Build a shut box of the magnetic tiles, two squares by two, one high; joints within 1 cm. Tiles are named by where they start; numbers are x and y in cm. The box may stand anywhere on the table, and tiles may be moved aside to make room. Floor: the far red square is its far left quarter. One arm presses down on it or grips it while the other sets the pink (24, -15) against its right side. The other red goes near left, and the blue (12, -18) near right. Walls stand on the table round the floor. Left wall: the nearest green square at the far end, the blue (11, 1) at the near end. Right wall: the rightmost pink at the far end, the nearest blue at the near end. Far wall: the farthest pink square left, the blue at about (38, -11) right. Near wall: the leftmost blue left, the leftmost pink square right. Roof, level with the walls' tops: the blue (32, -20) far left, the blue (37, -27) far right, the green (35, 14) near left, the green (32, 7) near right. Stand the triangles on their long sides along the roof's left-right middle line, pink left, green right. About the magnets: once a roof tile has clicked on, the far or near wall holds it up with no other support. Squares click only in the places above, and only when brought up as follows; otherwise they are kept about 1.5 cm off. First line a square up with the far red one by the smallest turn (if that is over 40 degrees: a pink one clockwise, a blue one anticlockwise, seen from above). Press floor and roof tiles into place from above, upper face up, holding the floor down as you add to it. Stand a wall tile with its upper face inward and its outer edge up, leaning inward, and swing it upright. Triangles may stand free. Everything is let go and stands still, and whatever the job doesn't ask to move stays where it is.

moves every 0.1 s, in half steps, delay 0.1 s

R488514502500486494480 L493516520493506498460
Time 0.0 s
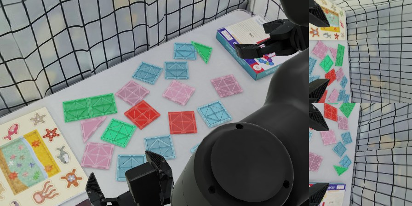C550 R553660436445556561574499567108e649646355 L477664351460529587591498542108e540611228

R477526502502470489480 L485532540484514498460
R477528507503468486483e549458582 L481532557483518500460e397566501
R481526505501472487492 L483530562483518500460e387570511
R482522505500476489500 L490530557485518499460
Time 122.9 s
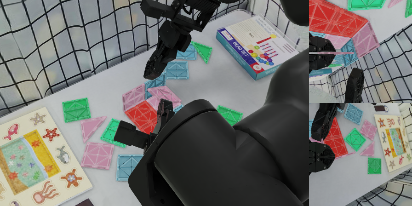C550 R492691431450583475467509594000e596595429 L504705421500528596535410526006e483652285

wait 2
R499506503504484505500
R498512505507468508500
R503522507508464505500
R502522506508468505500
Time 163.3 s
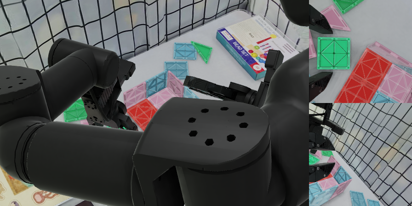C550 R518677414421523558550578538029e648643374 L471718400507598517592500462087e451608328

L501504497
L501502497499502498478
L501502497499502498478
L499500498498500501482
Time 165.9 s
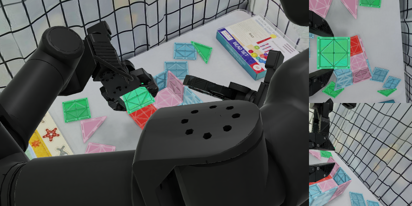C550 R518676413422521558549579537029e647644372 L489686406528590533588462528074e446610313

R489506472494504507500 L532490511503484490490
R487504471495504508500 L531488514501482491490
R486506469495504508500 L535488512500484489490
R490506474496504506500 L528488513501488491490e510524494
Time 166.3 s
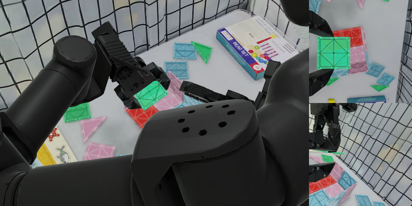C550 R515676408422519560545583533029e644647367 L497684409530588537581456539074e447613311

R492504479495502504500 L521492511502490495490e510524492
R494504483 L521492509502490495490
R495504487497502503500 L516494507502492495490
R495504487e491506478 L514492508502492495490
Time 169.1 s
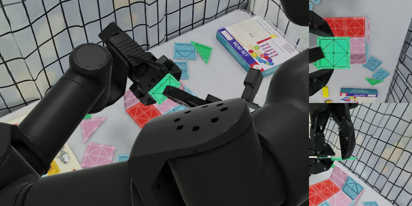C550 R504679408423517562541587528006e633653361 L504682412532585542572450548074e449619310

R502502506 L502500499500500500514
R502502506 L502500499500500500514
R501502504 L502500499500500500512
R497494499 L499500498500498500506
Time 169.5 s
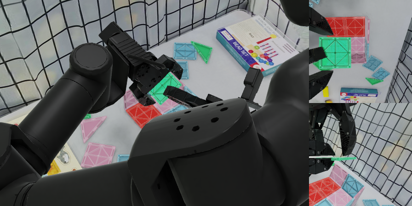C550 R505680409424518562542587527006e633653362 L504681412532585542572450548084e449619310

R498496501
R498496501
R498496501
hold
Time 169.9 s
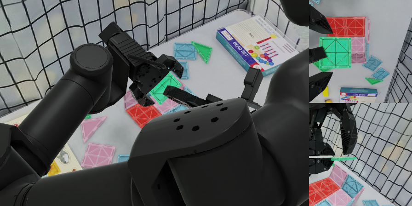C550 R505680409424518562542587527006e633653362 L504681412532585542572450548087e449619309

L490480491501502502500
L480456482501502504500
R497500499506494493495 L456450485509504512500
R496502500511486485495 L440460489514506520500
R495502504513484484495 L438470490514506520500
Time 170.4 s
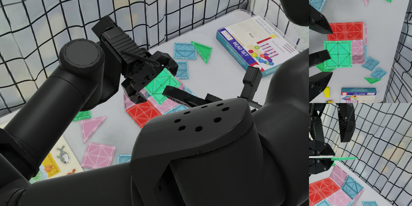C550 R504680408422519560544584531006e634653364 L498675408527585544576453545087e446615305

R495500504511484485495 L440482493513506518500
R494502502511484485495 L431494499514506520500
R496502501513482484495 L427500500512506521500
R496504501512482482495 L427504500512506521500
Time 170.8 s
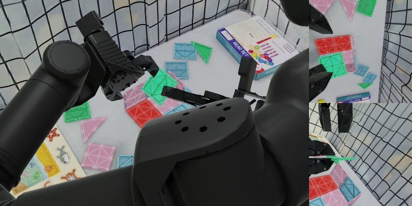C550 R503680409419522554548577541006e637650371 L486672407518584551583459538087e443611299

R495502504512484482495e512484532 L425508501512506521500e497498471
R494500502511484485495e509486529 L427510500512506521500e499500470
R496500506511484485495 L429510499512506519500
R497502508512484482495 L427510500512506519500
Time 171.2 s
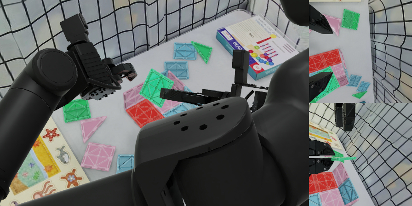C550 R502681409415528545551567554006e639647378 L471673408508581558590469530087e443609293

R497500508513484484495 L425510501512506519500
R496500506513484484495 L428512498512506519500
R495502504512484482495 L428514498512506521500
R494500502511484485495 L430516497512506519500
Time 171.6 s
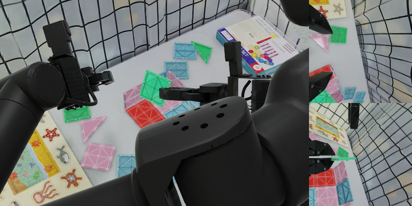C550 R501682410414536537552554566006e640643387 L454675409499575566596482523087e442607287

R494500502513482484495 L430516497512506519500
R494502502514480480495 L426514496512504519500
R493500505511484485495 L445514496508504514500
R492498507513482484495 L454514496507504512500e506510487
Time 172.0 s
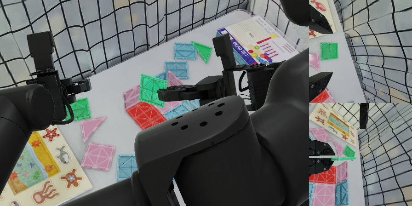C550 R501683410415544530549543576006e639639394 L442676409492568573598492518087e442606283

R494506502517478476495 L457510499508504514500e506512487
R493500509519476476495 L471508496505502507500
R490498508519476478495 L492504497
R492500507519476478495e466484534
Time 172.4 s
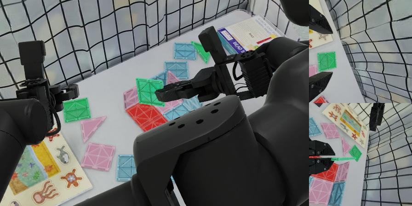C550 R499684410419555522541525588006e634635403 L434679409489564576599499515087e443608281

R491500505519476476495
R488498509519476476495
R488496513519476478495
R488500509519474482495
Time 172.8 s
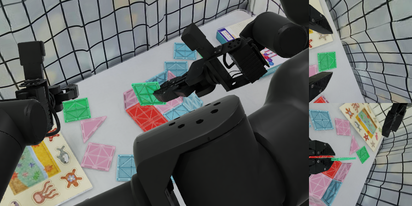C550 R498685411427566516527507596006e627631410 L433679409489564576599499515087e443608281

R488500507520472486495
R490504508524472491495
R492504507526470494495
R496508501523470493495
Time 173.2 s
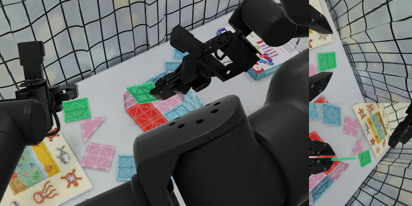C550 R496685412430570512507490599006e621627415 L433678409489564576599499515087e443608281

R495506504523470493495
R493506505526470494495
R496506506526470494495
R496508501524468495495
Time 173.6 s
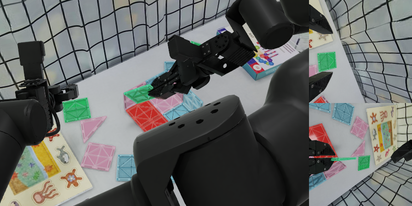C550 R495687413430571509485473595006e618622419 L433678409489564576599499515087e443608281

R495506504524468495495
R497508503523470493495
R496508506524470495495e489482511
R496508506524470495495e491482510
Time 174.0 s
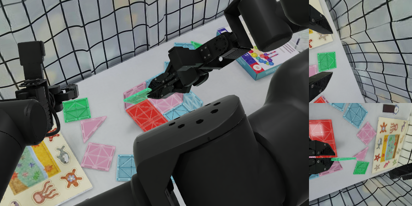C550 R493687414431572505463458583006e616616423 L433678409489564576599499515087e443608281

R498512505523472493495
R497510508526470494495
R495508504526470494495
R498512505523470493495
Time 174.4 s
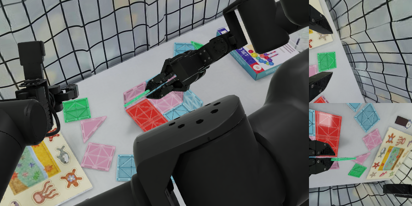C550 R492688414432573503447448567006e615613424 L433678409489564576599499515087e443608281

R495510504524470495495
R495510510526470494495
R496510506523470493495
R497510508524470495495
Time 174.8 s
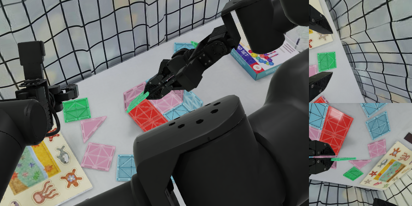C550 R491690415435576501431440541006e611607427 L433678409489564576599499515087e443608281

R497510508524470495495
R498512505523470493495
R496510506526470494495
R497510508526470494495
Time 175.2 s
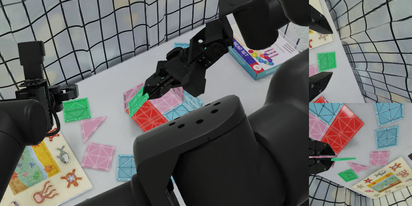C550 R490691416437578500423438514006e607603428 L433678409489564576599499515087e443608281

R498512505523470493495
R497510508524470495495
R498510507524470495495
R500512506525470493495
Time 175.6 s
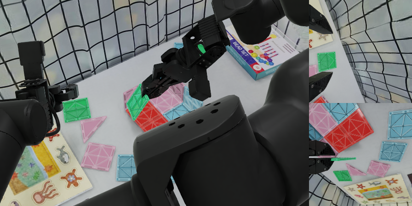C550 R489693416439580500421440486006e603599429 L433678409489564576599499515087e443608281

R498512507526470494495e479490502
R500508504514482497495e491498499
R503506503
hold
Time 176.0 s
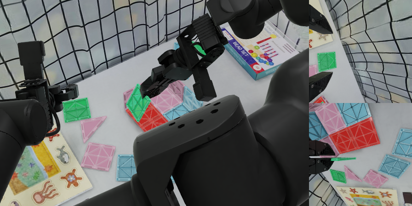C550 R488694417442581501423446466006e600597429 L433678409489564576599499515087e443608281

hold
hold
R500506500510488498495
R501510502520476497495
R501514502516480496495
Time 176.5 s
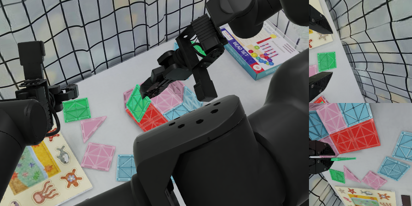C550 R488695417442582501425448459006e599596429 L433678409489564576599499515087e443608281

R500514504509490496495
R501516504506494498495
R501516502506492498495
R503512501504494499495
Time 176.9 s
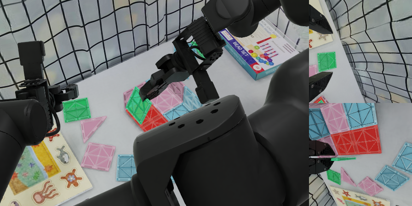C550 R488697417444583502428452450006e596595429 L433678409489564576599499515087e443608281

R502506499
R501502502
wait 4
R495502508500502500495
R489504515
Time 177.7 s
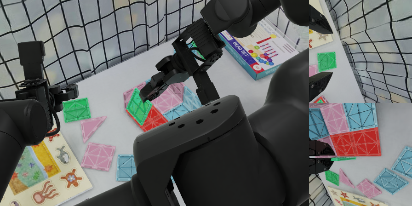C550 R488698417444583502429453448006e595596429 L433678409489564576599499515087e443608281

R488510507
R488512496
R490514491
R493508494
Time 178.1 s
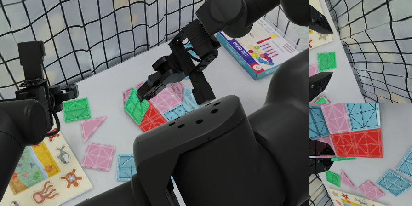C550 R486700419444583502429454448006e593596428 L433678409489564576599499515087e443608281

R496510495
R497512497
R499514496
R501514497
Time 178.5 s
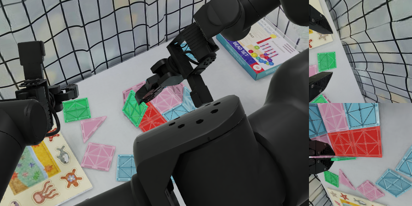C550 R485702418444583502429453448006e591598428 L433678409489564576599499515087e443608281

R501510497
R501506497
R502504499
R502504499
R502504499
R504504499
R504504499
R501504497
R499500498505506490495
R495498498511512479495
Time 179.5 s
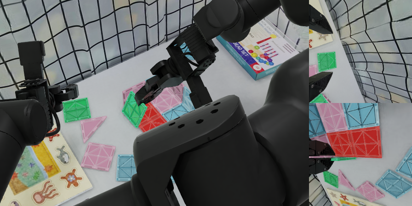C550 R485703418444583502429453448006e591598428 L433678409489564576599499515087e443608281

R492496495514508475495
R492496495515502477495
R492498495515500477495
R489498494514500475495
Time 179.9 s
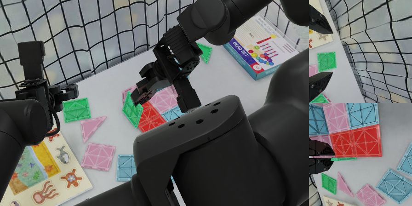C550 R483702417457590513420469448006e582596426 L433678409489564576599499515087e443608281

R489500494515498477495
R491500493516498479495
R494500496509500486495e474514482
R494502496511500483495e472520478
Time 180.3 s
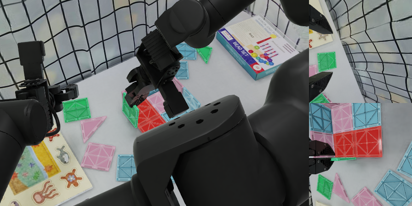C550 R481701416473593523417489445006e570594420 L433678409489564576599499515087e443608281

R492502495512502480495
R495502493506500489495
R499500496498500501495
R505500502e516514507
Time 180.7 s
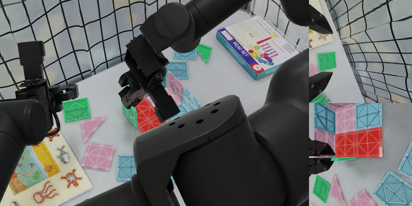C550 R480701415481594528416500445006e565597417 L433678409489564576599499515087e443608281

R504502500e512514504
R500502496
R500502496
R500502496
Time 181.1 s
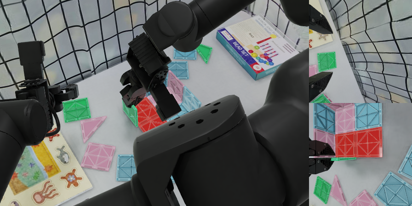C550 R480701416481594528416499446006e566598417 L433678409489564576599499515087e443608281

R500500496
R500500496
R500502496
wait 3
R501500497500500500517
R501500497500500500517
R501500502500500500514
R499496509502500499505
R499496509
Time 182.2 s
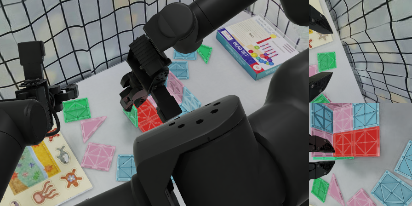C550 R480702414481594527416499445021e567598417 L433678409489564576599499515087e443608281

R498496505
R498498505
R500498504
R503480497499504503500
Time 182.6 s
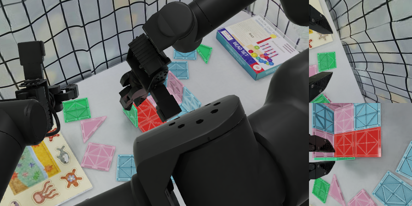C550 R480701415481594528416499445021e567598418 L433678409489564576599499515087e443608281

R508464488497508503500
R508462482490518506500 L521496505495498493460
R507470480483526511500 L542490509491498487460
R508482477483528511540e540532515 L563478519488500481460
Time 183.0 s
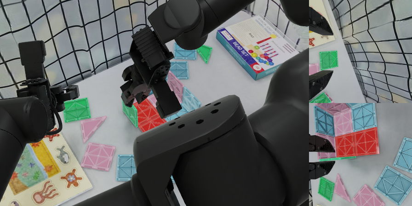C550 R482695413480595525411494454021e570597420 L436679408491567574599496516073e443608282

R515494473482528509540e538540509 L567476519487500477466
R511500472486520508540 L551478517491500482479
R511502474488520507539 L549480516492500484488
R511500472484522508527 L559482514488500479495
